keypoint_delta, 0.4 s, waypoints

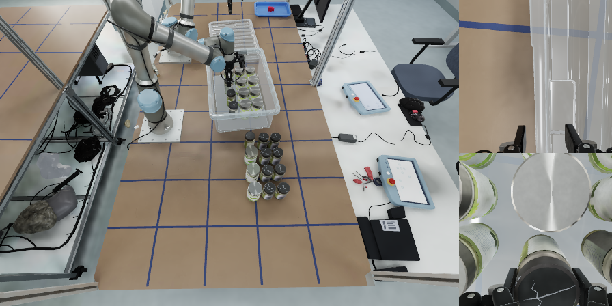R -20 889 1032, 0 100 0, 12 0 -99, 58. L -10 900 1934, 0 100 -1, 10 -1 -99, 44. Camera 997, -1 87 50, 100 2 0

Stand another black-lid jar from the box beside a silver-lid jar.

R501402487504499459497499540 L500500500500500495500500504
